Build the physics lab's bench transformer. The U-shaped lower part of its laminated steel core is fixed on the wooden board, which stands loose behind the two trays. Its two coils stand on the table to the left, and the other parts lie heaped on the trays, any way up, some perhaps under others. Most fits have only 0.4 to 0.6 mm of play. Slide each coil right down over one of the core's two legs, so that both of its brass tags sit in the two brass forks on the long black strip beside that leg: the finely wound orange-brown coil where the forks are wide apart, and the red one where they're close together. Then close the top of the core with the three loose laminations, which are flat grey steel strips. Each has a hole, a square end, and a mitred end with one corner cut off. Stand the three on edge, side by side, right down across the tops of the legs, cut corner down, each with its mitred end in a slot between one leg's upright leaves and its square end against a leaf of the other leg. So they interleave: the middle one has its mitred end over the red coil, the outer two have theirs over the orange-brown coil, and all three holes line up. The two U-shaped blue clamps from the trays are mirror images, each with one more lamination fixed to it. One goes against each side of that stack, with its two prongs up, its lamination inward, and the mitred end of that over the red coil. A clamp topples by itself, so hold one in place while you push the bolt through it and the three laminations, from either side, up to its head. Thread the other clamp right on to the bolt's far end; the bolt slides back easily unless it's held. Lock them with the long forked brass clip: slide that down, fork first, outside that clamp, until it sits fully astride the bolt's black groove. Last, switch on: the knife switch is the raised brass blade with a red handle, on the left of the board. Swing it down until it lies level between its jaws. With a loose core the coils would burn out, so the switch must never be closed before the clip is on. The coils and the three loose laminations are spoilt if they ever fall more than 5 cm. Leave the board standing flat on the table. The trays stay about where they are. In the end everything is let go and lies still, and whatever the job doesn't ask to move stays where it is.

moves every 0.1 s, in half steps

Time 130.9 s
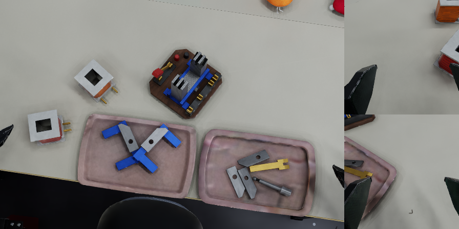C575 R582708288452553570586512550082e573683222 L419712307549551570581502442082e419688234

L523500507498502500500
L544500514496504501500
L559500517496506501500
L561500516494506501500
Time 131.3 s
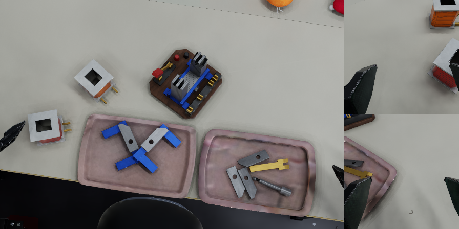C575 R582708288452553570586512550082e573683222 L426712309550553568580502440082e419689235

L561500516494504501500
L561500516494504499500
L561500516494506501500
L559502517494506501500
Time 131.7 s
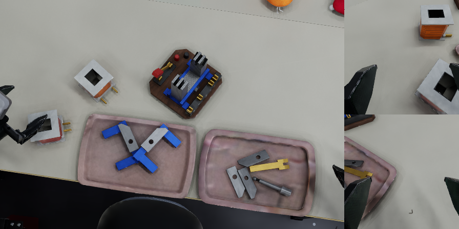C575 R582708288452553570586512550082e573683222 L436711313552555565578501437082e420690238

L558502515494506501500
L558502515494504501500
L554502513494504501500
L548504512494504501500
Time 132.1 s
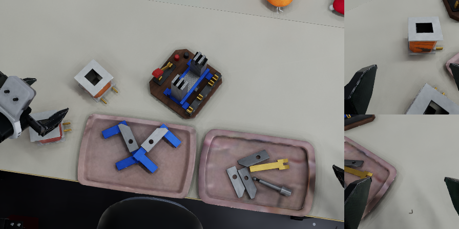C575 R582708288452553570586512550082e573683222 L446711316554557563576500435082e421690243

L539506509494504501500
L533504506494504501500
L527504505
L523502505
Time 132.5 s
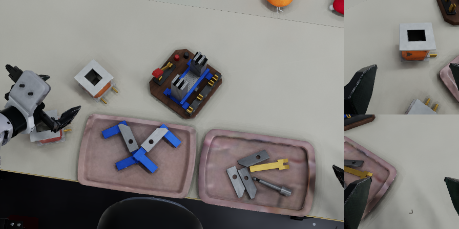C575 R582708288452553570586512550082e573683222 L451711317554559560575499433082e422691247

L521500505
L521500505
L521500505498502500500
L521500505
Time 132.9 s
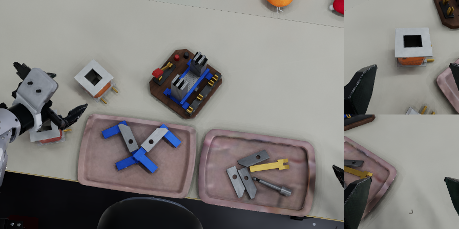C575 R582708288452553570586512550082e573683222 L454711318555559559574499433082e423691249

L512500502
L506500501
L504498501
L504498501
L504498501
L504496501
